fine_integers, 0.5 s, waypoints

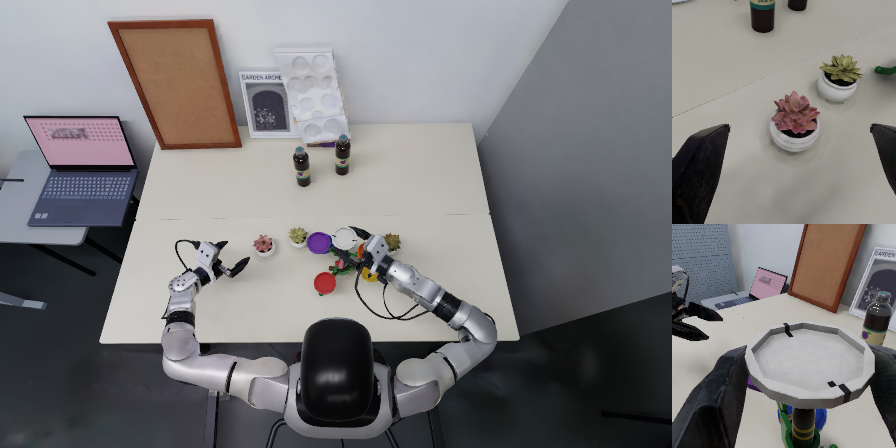R 336 -1 246, 55 83 -2, 83 -55 -1, 61. L 340 300 132, 75 -56 -35, -57 -82 8, 81. Camera -9 14 1030, 44 1 -90, 3 -100 1
33595,-54,24556,-16454,-8717,-16072,6145,33989,29987,13174,22063,-6274,14859,8124

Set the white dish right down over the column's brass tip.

33619,-154,23253,-16511,-8741,-16036,2074,33987,30006,13185,22067,-6253,14850,8240
